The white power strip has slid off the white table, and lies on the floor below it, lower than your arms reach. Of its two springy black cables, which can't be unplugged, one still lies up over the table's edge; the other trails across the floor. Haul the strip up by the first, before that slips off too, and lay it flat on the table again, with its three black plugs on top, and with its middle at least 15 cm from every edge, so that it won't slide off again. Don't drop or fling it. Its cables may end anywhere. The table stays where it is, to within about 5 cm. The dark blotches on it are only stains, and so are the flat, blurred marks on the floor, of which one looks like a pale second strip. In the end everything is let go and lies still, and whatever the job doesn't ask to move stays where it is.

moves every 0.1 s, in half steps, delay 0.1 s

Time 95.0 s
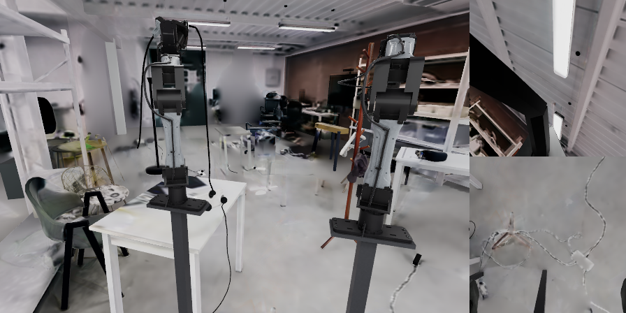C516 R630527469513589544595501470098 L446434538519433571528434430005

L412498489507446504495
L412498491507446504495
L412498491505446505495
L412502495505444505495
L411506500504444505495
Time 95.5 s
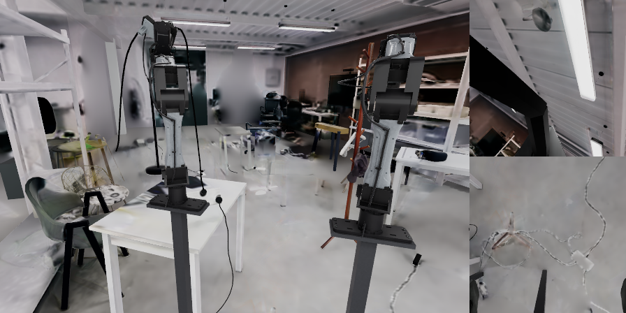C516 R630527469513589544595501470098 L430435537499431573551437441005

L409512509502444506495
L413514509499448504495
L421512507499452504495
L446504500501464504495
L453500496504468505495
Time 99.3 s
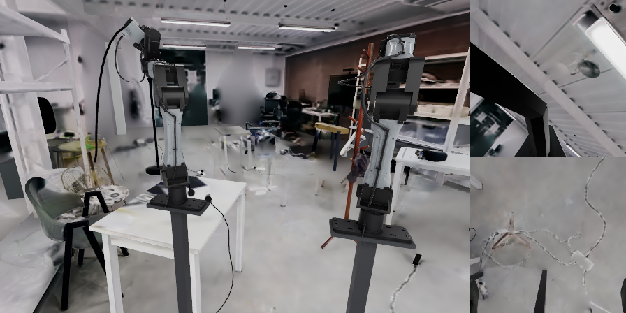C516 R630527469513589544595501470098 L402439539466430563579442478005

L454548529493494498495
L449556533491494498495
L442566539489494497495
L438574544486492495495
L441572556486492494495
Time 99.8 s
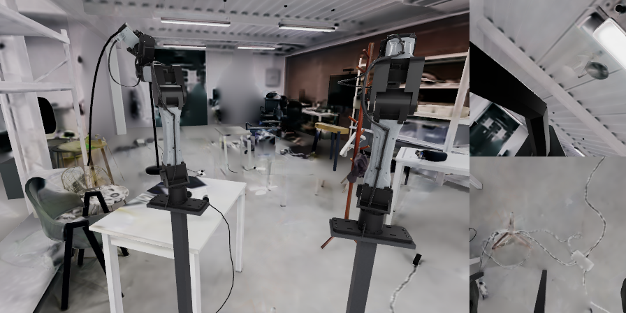C516 R630527469513589544595501470098 L392444543464430561581443482005

L445566563484490494495
L448554568484486496495
L453532563487484499495
L459522561489482499495
L460524565489482499495
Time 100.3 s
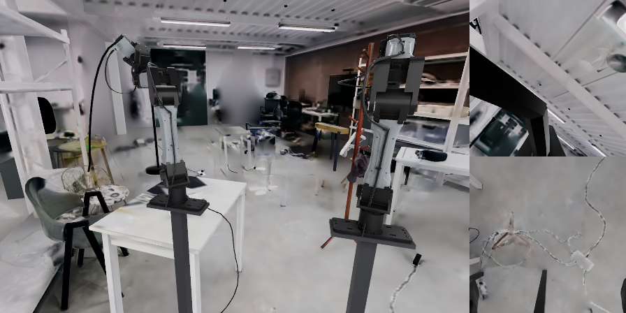C516 R630527469513589544595501470098 L382453555459435564581441493005

L461528569489482497495
L461530569487482497495
L463530570487482497495
L463528570487482497495
L466530572487482497495
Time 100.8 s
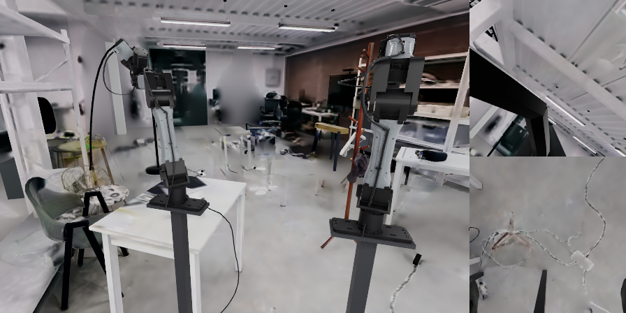C516 R630527469513589544595501470098 L372456567452438562581441505005

L466530572487482497495
L468536571487484497495
L472542570485484498495
L480558564484490496495
L489568559486494494495
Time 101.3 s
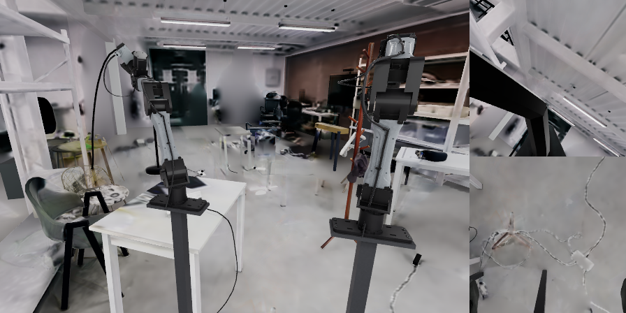C516 R630527469513589544595501470098 L365461580445442561579441516005

L497576555485498492495
L499582556485502492495
L500588558485504490495
L497602565482504488495
L495618572480504487495
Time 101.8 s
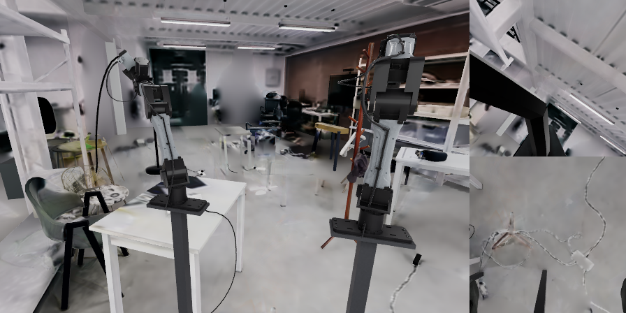C516 R630527469513589544595501470098 L364468585443445561578440518005

L495630578477506486495
L497632578475506486495
L497626573477506486495
L501608562480506487495
L501600558482506488495
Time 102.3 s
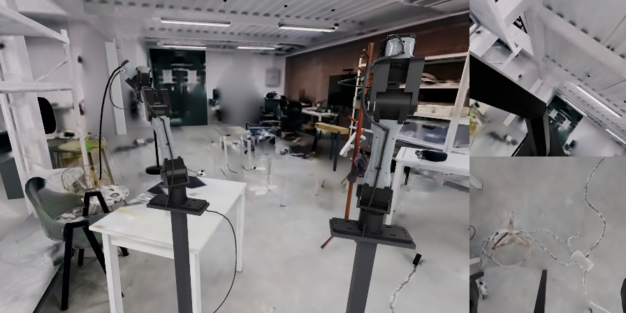C516 R630527469513589544595501470098 L362480592441452565575437521005

L502594553482506488495
L504594553482506488495
L507586548485506490495
L507580546485506490495
L506580544485506490495
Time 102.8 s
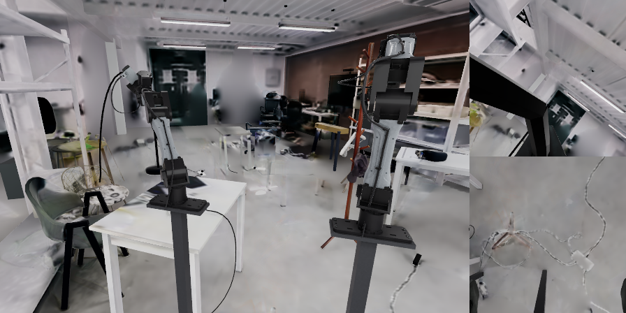C516 R630527469513589544595501470098 L361486595441454566574436522005

L507580546485506490495
L507580546485506492495
L508578545485506492495
L509568541485506492495
L512558534488506493495
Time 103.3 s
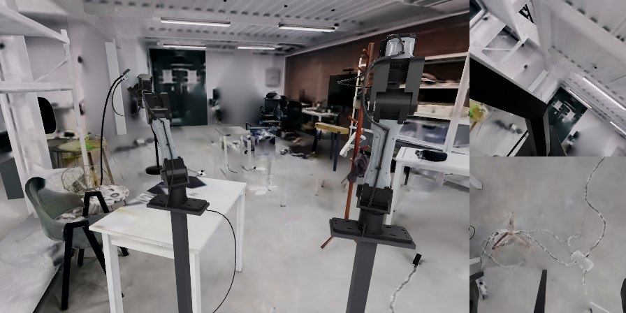C516 R630527469513589544595501470098 L361491598440457568573435523005

L513550532488506493495
L513550532488504493495
L513550532488504495495
L513550532488506495495
L507548527488504495495
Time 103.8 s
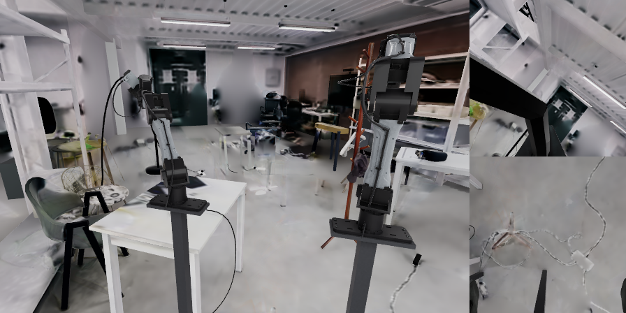C516 R630527469513589544595501470098 L362492599440458568573435523005

L501542520490502494495
L499532513493502496495
L498524509
L500516506
L501508504
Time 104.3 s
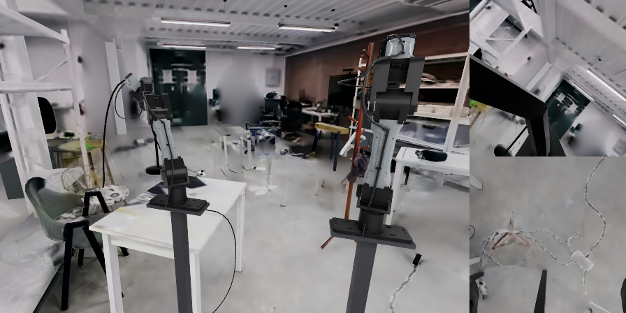C516 R630527469513589544595501470098 L362497601440462570571434525005

L501504502
hold
hold
hold
hold
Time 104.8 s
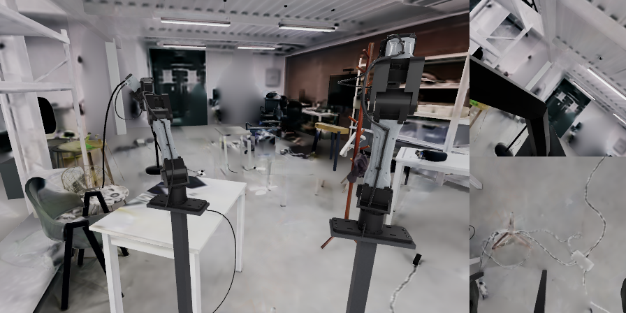C516 R630527469513589544595501470098 L362497601440462571571434525005

L516522500499502496495
L533546499497504490495
L548552495498506486495
L561510479507506488495
L557466466514502492495
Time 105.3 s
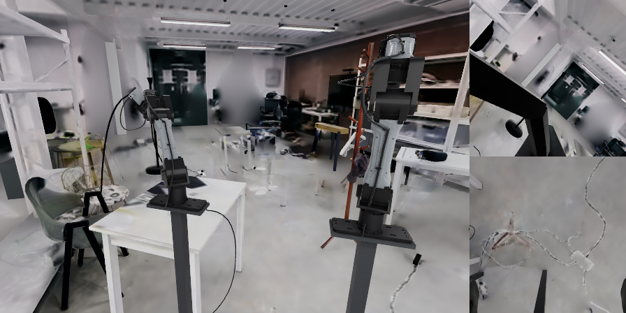C516 R630527469513589544595501470098 L368521606441477577566431530005

L552458463516500491495
L549474466513500488495
L548496470511500487495
L547508475510500485495
L547508475510500485495
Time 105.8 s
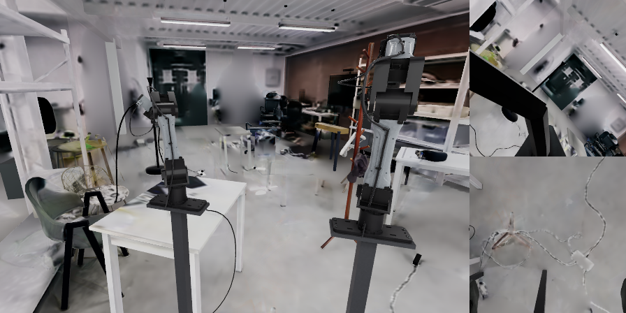C516 R630527469513589544595501470098 L379530604442482579560425527005

L545502475510500485495
L545498475511500487495
L546496477513500486495
L546500479511500487495
L547506481510500485495
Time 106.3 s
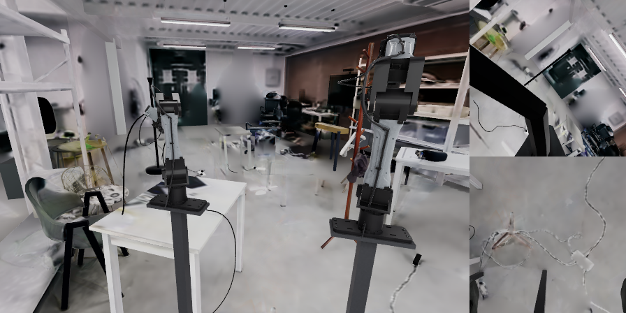C516 R630527469513589544595501470098 L390545603443492582552419528005

L545508481510500485495
L543506482510500485495
L541510484510498483495
L541516484508498483495
L542520486508498483495
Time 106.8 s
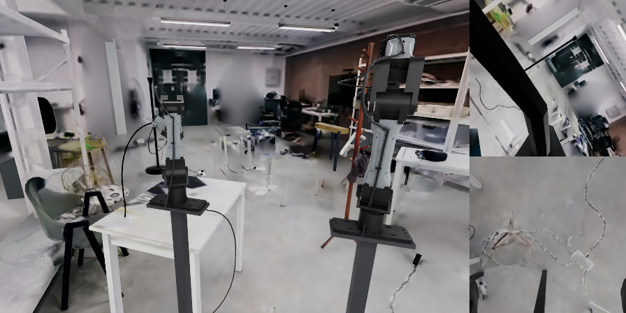C516 R630527469513589544595501470098 L401557602446499584544414527005

L542528486506498484495
L540536489503498482495
L539546491502498483495
L540556493498498484495
L542570493494498485495
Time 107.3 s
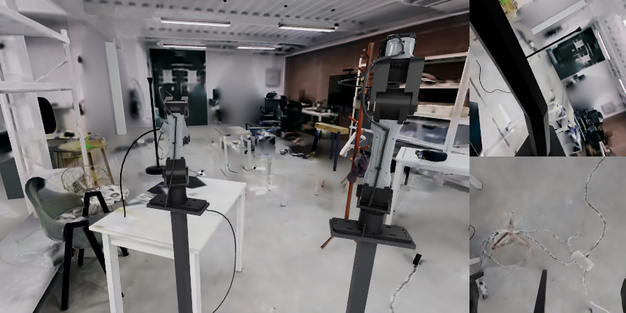C516 R630527469513589544595501470098 L412565601449505586537411526005

L542580493492496486495
L542582493490496486495
L540580493488494487495
L540578493487494489495
L539580491483494490495
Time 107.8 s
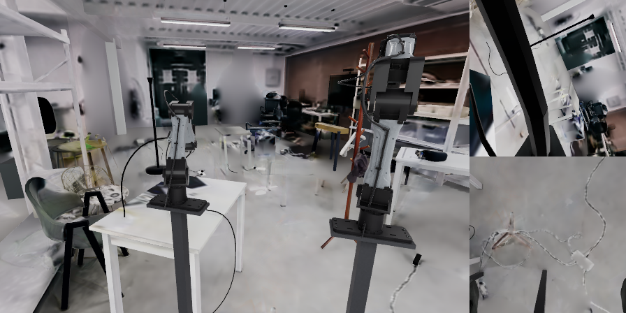C516 R630527469513589544595501470098 L423579601452515587530410532005

L541584491481492491495
L539578491483492492495
L538574496484492494495
L537570498484490494495
L536562502486490495495
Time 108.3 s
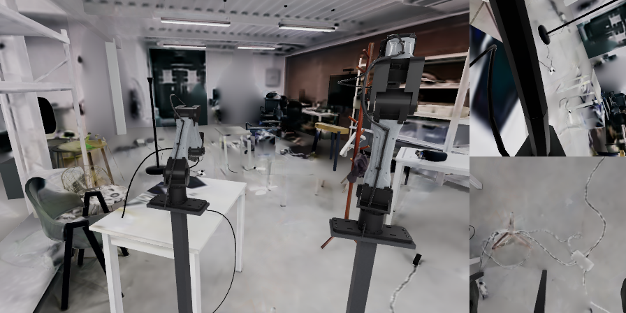C516 R630527469513589544595501470098 L434598599454532583526416547005

L538554504488490495495
L539554506488490495495
L539554506490492494495
L539554506490492494495
L541556505488492495495
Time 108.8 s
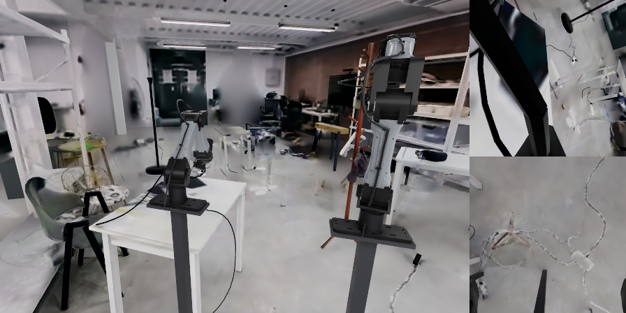C516 R630527469513589544595501470098 L444613599455545578523422558005

L541554507489492497495
L544554509491492496495
L546554508491492496495
L546554508490492494495
L546554510490492494495
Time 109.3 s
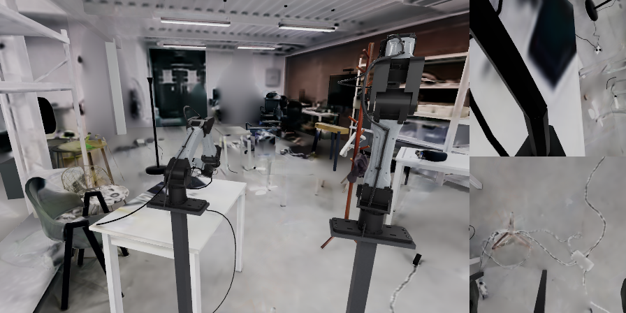C516 R630527469513589544595501470098 L455628598456557570521431569005

L547552512492492494495
L549552513492494494495
L551552513492494494495
L553552512492494494495
L547542512495494495495
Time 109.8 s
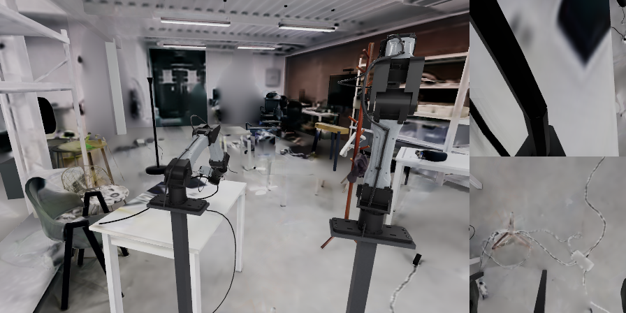C516 R630527469513589544595501470098 L465642598458567560518441579005

L545540512496496495495
L541536514496496495495
L534530511498496494495
L534526509498496494495
L531524508498498494495
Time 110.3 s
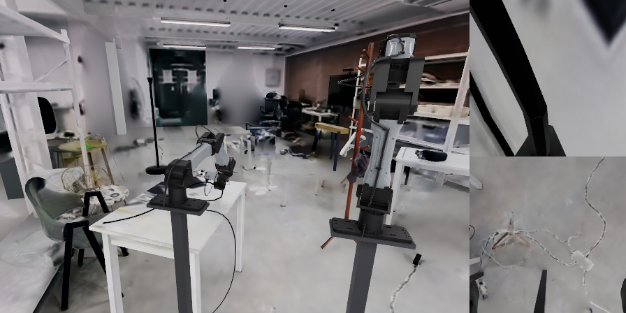C516 R630527469513589544595501470098 L471651599458572555516446583005

L531526506498498494495
L530524504499500496495
L528522503499500496495
L525520501497500497495
L525520499
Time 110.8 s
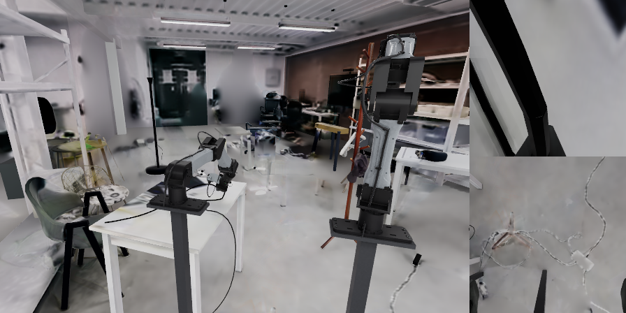C516 R630527469513589544595501470098 L474654599458574552515449584005

L527520499499500496495
L527522499497502497495
L524518497
L520516497
L517514495
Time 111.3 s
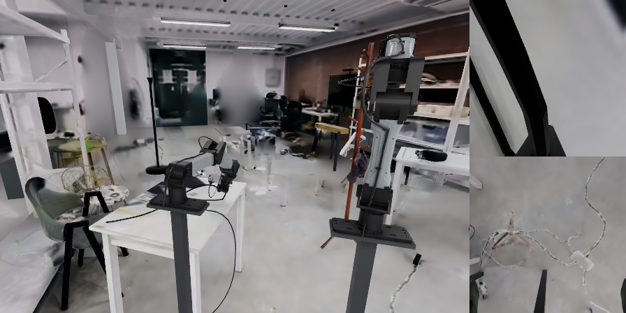C516 R630527469513589544595501470098 L475656600458574552514449585005

L517514495
L517514493
L517514493
L515514494
L511512495
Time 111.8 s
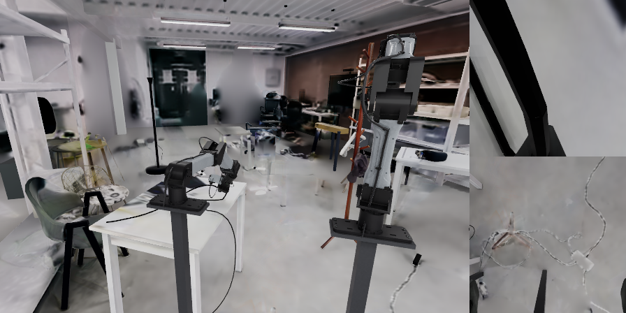C516 R630527469513589544595501470098 L476656600458574552514449585005

L507508496
L505506495
L503506497
L503506495
L503504495
L503504495
L501506496
L501506496
